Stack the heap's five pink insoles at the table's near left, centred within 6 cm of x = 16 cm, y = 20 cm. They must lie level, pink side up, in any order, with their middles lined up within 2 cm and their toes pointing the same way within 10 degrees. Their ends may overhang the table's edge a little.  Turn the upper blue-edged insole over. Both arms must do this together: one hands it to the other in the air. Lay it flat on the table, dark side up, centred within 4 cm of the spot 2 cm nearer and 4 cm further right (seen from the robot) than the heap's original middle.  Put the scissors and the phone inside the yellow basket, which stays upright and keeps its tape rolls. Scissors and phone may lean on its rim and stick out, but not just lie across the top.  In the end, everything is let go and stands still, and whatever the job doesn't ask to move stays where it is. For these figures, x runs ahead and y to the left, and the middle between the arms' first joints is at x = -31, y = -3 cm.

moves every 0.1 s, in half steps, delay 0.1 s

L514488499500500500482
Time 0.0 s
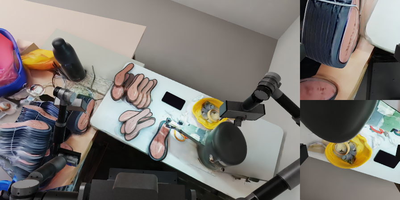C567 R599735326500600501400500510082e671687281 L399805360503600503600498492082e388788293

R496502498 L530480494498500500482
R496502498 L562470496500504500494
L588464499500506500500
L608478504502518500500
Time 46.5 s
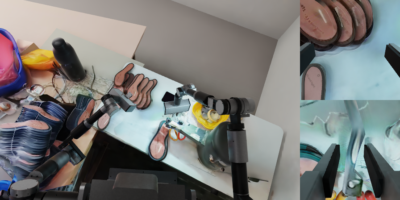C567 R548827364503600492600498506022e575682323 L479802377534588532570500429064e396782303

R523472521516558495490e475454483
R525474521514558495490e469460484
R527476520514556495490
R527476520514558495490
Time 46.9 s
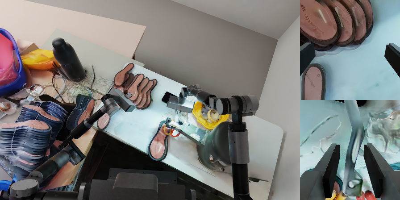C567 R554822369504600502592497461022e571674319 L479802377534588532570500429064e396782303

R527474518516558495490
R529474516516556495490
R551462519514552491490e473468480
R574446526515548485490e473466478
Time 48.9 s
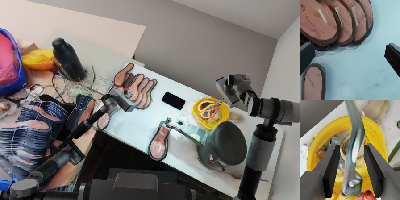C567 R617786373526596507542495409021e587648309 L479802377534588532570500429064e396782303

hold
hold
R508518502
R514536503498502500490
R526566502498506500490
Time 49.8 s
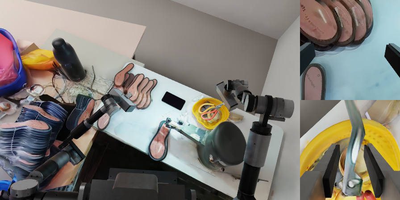C567 R624809375526596507539496408021e591663318 L479802377534588532570500429064e396782303

R504550496
R500536498
R500528500
R500516498
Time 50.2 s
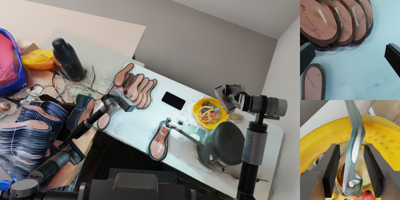C567 R625818375526596506538495408021e592671321 L479802377534588532570500429064e396782303

hold
hold
hold
hold
R500500500500502500523 L500500500500500500480
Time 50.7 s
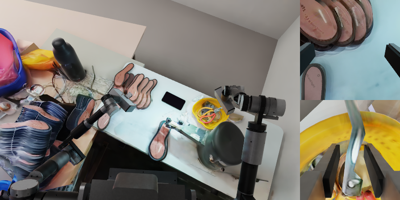C567 R625819374526596506538495408021e592672322 L479802377534588532570500429064e396782303

R500500500500502500523 L500500500500500500480
R500500500500500500511 L500500500500500500493
hold
hold
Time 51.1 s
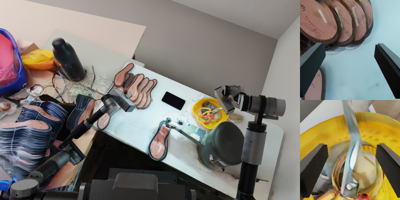C567 R625819375526596506538495407044e592671321 L479802377534588532570500429045e396782303

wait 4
R494480500
R490460499
R480434497498492502500
R470414494498484502500
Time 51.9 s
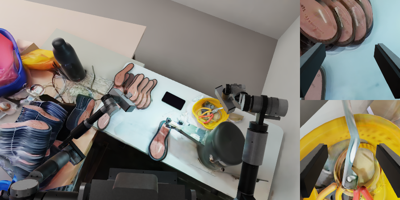C567 R623811373526597505539494408044e594665318 L479802377534588532570500429044e396782303

R463416492494456506500 L516506505506502498500
R459424492489430513500 L533512512510502495500
R455430489487424515500 L559524519517506491500
R459432486489426515500 L582530527523510489500
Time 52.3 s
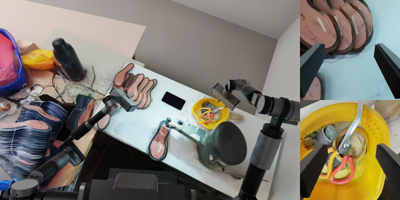C567 R615795371516598507577491436044e602651310 L486803381538583540569503428044e398784301

R451434485489426515500 L596538530527512486500
R449434483489424515500 L604542536531514484500
R445440479489424513500 L601548540525512486500
R441444477491424511500 L599548546521508489500
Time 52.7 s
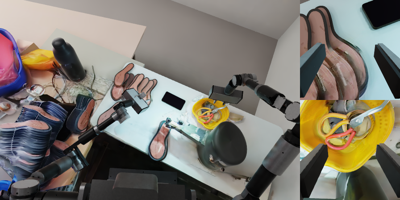C567 R604782366504600502600496491044e617645302 L507812390551568552563512423044e404786297

R441454477494422506500 L593546553518506493500
R445462477500422502500 L590548557514506493500
R440464471500422502500 L584538559514506493500e558462535
R436464470500422502500 L571536554512504495500e556456539
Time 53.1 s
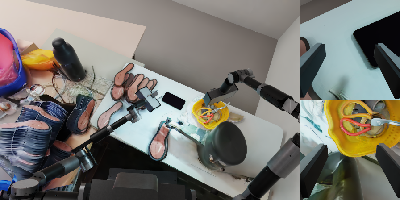C567 R591773361501600500587499550044e622643298 L527822401558558557560517422044e416783299

R436468470502422500500 L546530537506502500500
R434470468500422500500 L533516522504502500500
R432472466500422500500e510506497 L517506511
R432472466500420500500e510508499 L504500504
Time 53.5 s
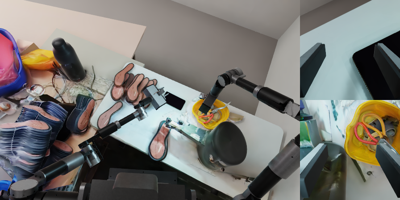C567 R577766354501600501542499591044e624642295 L535827407560555559559520422044e423777303

R438476470500428502500 L500500502e489492515
R442478471500434502500 Le487492515
R459484480500454500500
R471488486500470500500
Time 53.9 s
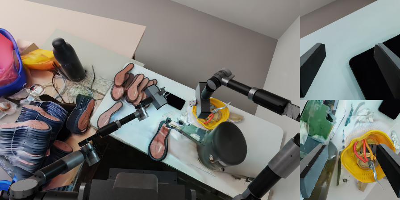C567 R566761348500600501496499600044e625643296 L536825407560554559559520422044e423776305

R488494493500484500500
hold
hold
hold
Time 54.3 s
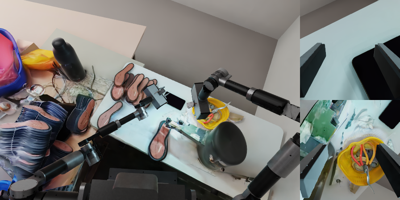C567 R564760347500600501489499599044e625643296 L536825407560554559559519422044e423776305

hold
hold
L511508511500500500460
L523516523500500500460
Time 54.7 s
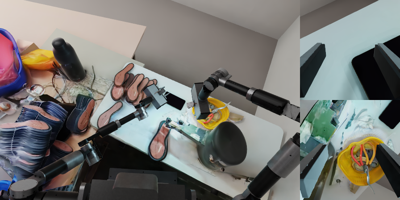C567 R564760347500600501489499599044e625643296 L535828408559555559559520422018e426774306

L532520528500500500482
L538522532
L525526521
L512524507
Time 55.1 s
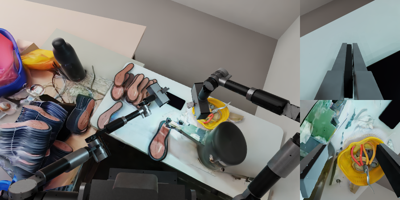C567 R564760347500600501489499599044e624643296 L542832414560554559559520422000e435766309

L500522498
L490518495498502502500
L475512479494504504500
L460502470494504508500
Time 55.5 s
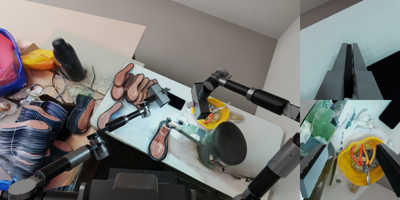C567 R564760347500600501489499599044e624643296 L541835412560556557558518421000e433765311

L454506463494506508500
L460502460492508506500e434536494
L461502458490510507500e445534487
L463502456488508505500
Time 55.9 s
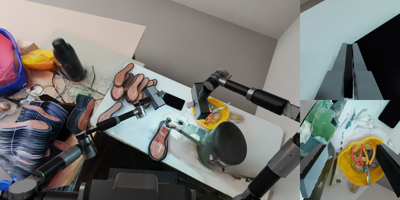C567 R564760347500600501489499599044e624643296 L532834404560563550553517417000e418770312

L467502454486506505500
L471502450484506505500
L475500447486504503500e480538465
L479500447488504503500e489550451
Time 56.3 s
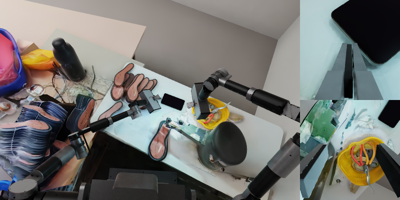C567 R564760347500600501489499599044e624643296 L524836393558571541548510413000e409774311

L483506451488502499500
L489502455492502498500
L493480478e499518480
L498468494e509510485
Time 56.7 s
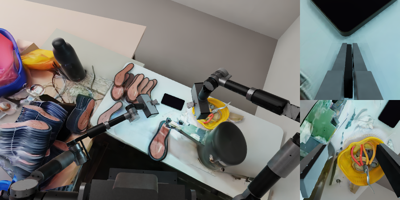C567 R564760347500600501489499599044e624643296 L521836384558573535547505412000e407780305

L528460496500506494500
L550464495501514488500
L564470494503516486500
L572476492501518484500e539484508
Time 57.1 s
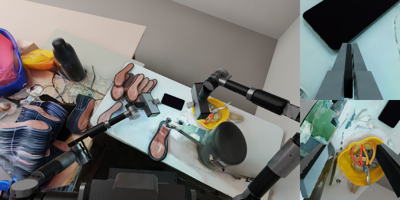C567 R564760347500600501489499599044e624643296 L530829383566568530540502408000e410779305

L560482492501514486500e536486506
L544486495499508490500
L522494497500506496500
L506496500
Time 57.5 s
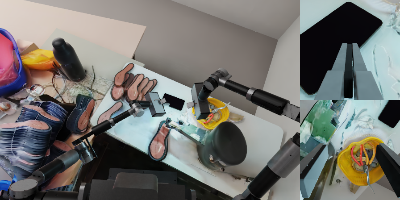C567 R564760347500600501489499599044e624643296 L540826382574563525532499405000e415777307

hold
hold
L501504520502492502500
L502508542502484504500
L504512564502474508500
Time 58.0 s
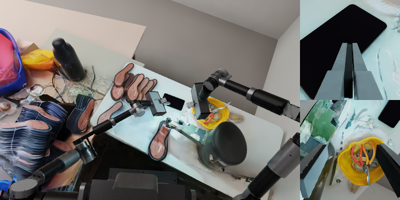C567 R564760347500600501489499599044e624643296 L540827386571564529538501407000e419775307

L503514582505468510500
L505516584507468510500
L507514586506466508500
L506516562504474506500e555446523
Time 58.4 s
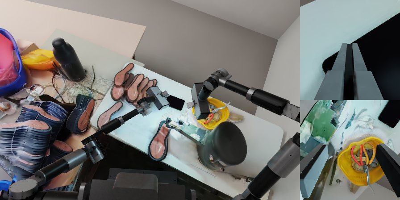C567 R564760347500600501489499599044e624643296 L540831405556567549560508421000e431769308

L506518540502484504500e536440532
L499522524502494504500
L500524508
L498520498
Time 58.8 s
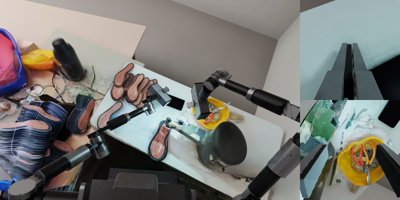C567 R564760347500600501489499599044e624643296 L540836411551567554566509426000e437761312

L495514490
L489508481498502502500
L480506475496506504500
L468504470496512504500e449542489
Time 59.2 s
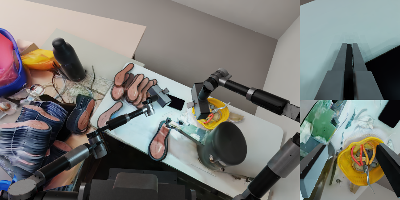C567 R564760347500600501489499599044e624643296 L540835408552568552564510424000e433763312

L466500462494516504500e443544487
L469502458492516500500
L469504456494516498500
L473504454492516498500
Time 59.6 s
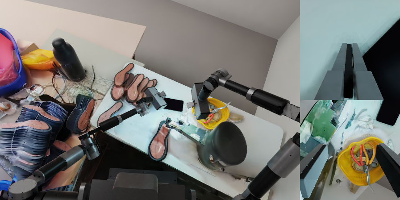C567 R564760347500600501489499599044e624643296 L533835399557570542554507416000e422770311

L477506449488516501500e463524488
L483502453490516501500e477526481
L485502453492512498500
L492488468496508500500
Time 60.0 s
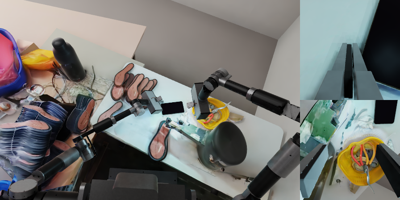C567 R564760347500600501489499599044e624643296 L529836388561573530543501410000e415774309

L495478486
L516466493500506496500
L533458490501508490500
L553462483505512486500e521506489
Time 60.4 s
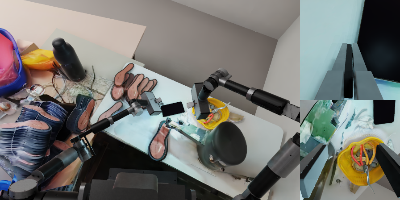C567 R564760347500600501489499599044e624643296 L531831385564572527540499408000e414775309

L571472474507518482500e531506484
L561482476505514484500
L539488484504508492500
L521494491502504496500
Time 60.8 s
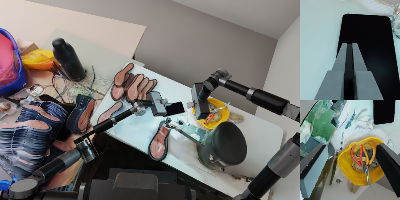C567 R564760347500600501489499599044e624643296 L543826381574564523530500405000e418775308

L506498498
hold
hold
L512512501
L524522503500502498500
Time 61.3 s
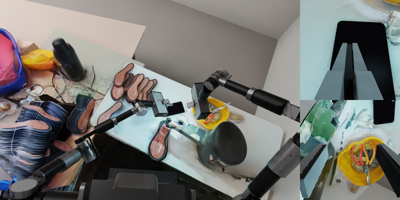C567 R564760347500600501489499599044e624643296 L545826381574563523530500404000e420774308

L532526502
L538526504500502498500
L528526502
L514524501
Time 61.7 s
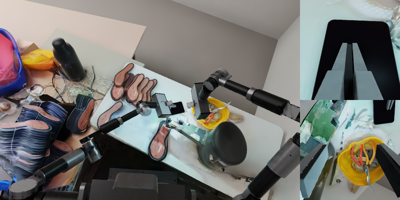C567 R564760347500600501489499599044e624643296 L552833381575562521528499404000e427772308

L504524498
L496520494
L481514491
L471508488
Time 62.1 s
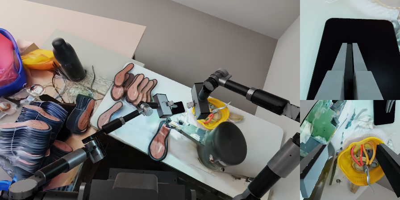C567 R564760347500600501489499599044e624643296 L552834381577561522528499404000e427772307

L457504485
L451504481
L449504481
L449502481
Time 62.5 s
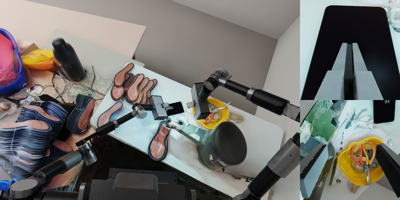C567 R564760347500600501489499599044e624643296 L543834377577560522528499404000e417778304

L447502481
L449504481
L453504483
L461502484
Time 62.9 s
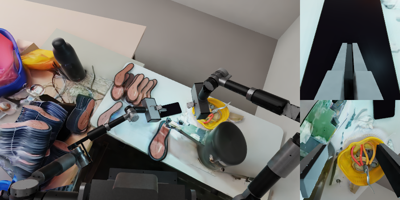C567 R564760347500600501489499599044e624643296 L532834373577560522528499404000e407783301

L479504491e487516481
L494504498e503510486
hold
hold
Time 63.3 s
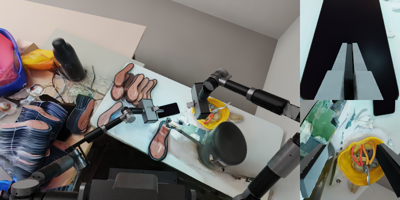C567 R564760347500600501489499599044e624643296 L530834373577560522528499404000e404785298

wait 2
L500482498500502500540
L500462498500502500540
L523460509502500498525
L547464515502500498506
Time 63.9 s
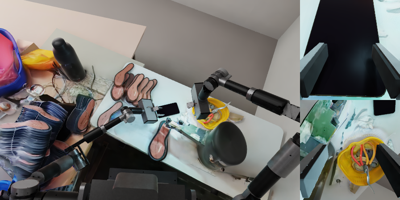C567 R564760347500600501489499599044e624643296 L529832372576562521527499404044e406784300

L575482520
L594496524502502496500
L600500524
L600500524500502498500
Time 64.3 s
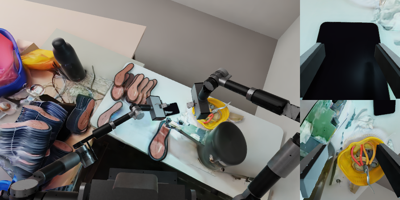C567 R564760347500600501489499599044e624643296 L547831377577560521526500404045e420777304

L583502521500504496500
L567504516
L539514510
L516524503e522454529
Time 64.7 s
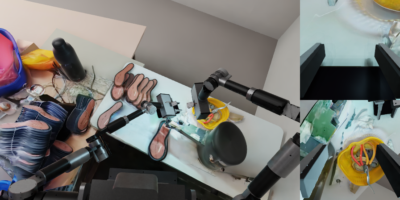C567 R564760347500600501489499599044e624643296 L562833380579558519525498403045e436765309

L502526502
L494524504
L484512501502498502500
L474502500502496502500
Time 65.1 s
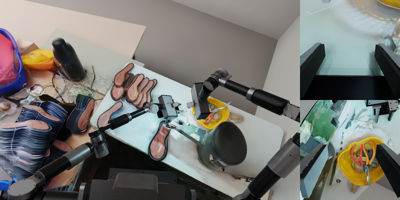C567 R564760347500600501489499599044e624643296 L561836381579558520526498404045e436760313

L452504501498486506500e426550496
L438504506497474510500e423566481
L434498502496466508500e430578460
L424502501496464508500
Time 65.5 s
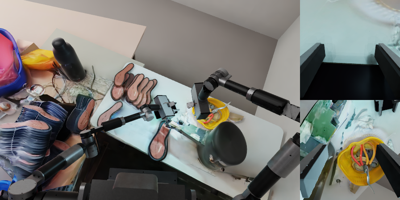C567 R564760347500600501489499599044e624643296 L550835382571563532541500409045e424770310

L432500494494466502500
L429504490494466504500e485578413
L433504488496466504500e496572406
L439506478496468502500
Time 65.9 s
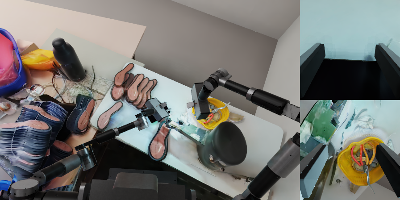C567 R564760347500600501489499599044e624643296 L535834381558566548563501422046e417784297

L442504469496476500500
L442506461498482500500
L447506451498488500500
L459506444
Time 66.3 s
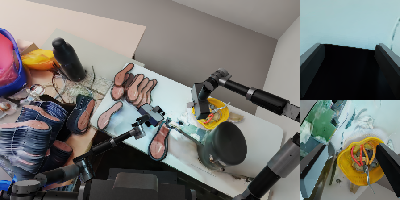C567 R564760347500600501489499599044e624643296 L523834374550567555574500432046e412793283

L464504440498506500500
L468506434496512502500e461524452
L472506434498520502500e457520456
L480506429498526500500
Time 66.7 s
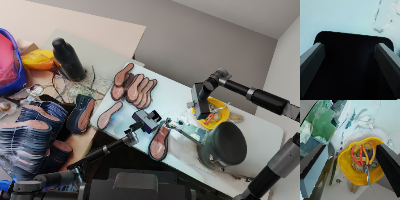C567 R564760347500600501489499599044e624643296 L516834361554568550567500426046e402798276

L476506431498528500500
L474506433498528500500e443506479
L472504440500528500500e452506471
L470506440498526500500
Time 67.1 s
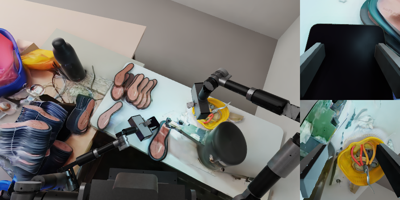C567 R564760347500600501489499599044e624643296 L514834352561568541556500417046e392799273

L500500500500500500500
L500500500500500500500
L508500469498516498500
L494506492500506502500
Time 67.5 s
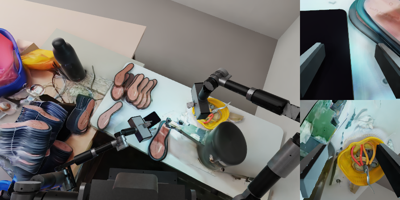C567 R564760347500600501489499599044e624643296 L513834346565568534547500412046e389798275

hold
hold
hold
L498478502
L496458502
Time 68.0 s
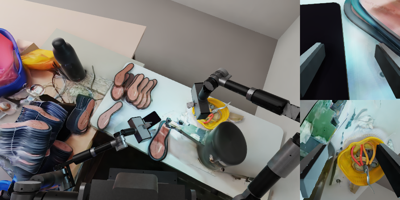C567 R564760347500600501489499599044e624643296 L512834346565569534547499412046e390797277

L510458527496496506500e552502503
L521466551493492512500e589496519
L536476574489486517500
L545486589487484521500
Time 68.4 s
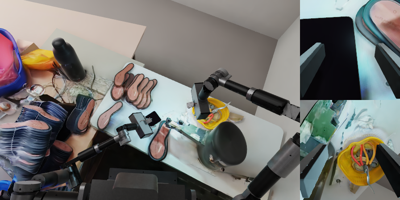C567 R564760347500600501489499599044e624643296 L515829355555577533553499415046e401795282

L534492572491488517500
L525488549495494510500
L513492523
L507492510
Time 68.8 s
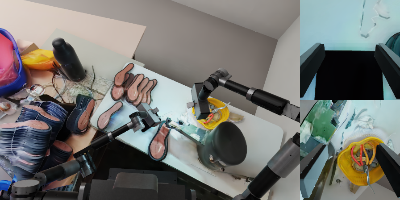C567 R564760347500600501489499599044e624643296 L520828366546583532558500418046e415788292

hold
hold
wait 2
L512514505502500498500
L523528513504500496500
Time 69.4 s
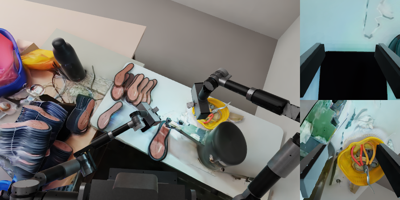C567 R564760347500600501489499599044e624643296 L521829367546583532558500418046e416787293

L521534511504500496500
L517534509
L508532504
L502526502e492500504
